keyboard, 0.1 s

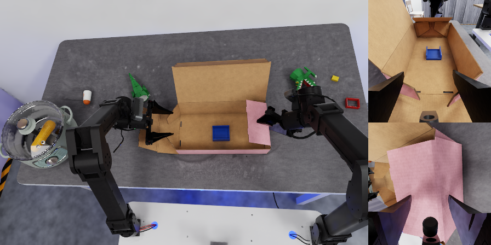R 171 851 350, -65 73 21, 72 68 -15, 60. L -164 851 375, 95 31 1, 1 0 -100, 80. Camera 944, -12 91 40, 99 13 0

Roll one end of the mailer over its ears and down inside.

R> a1 f1 k1 q1 l3 x1
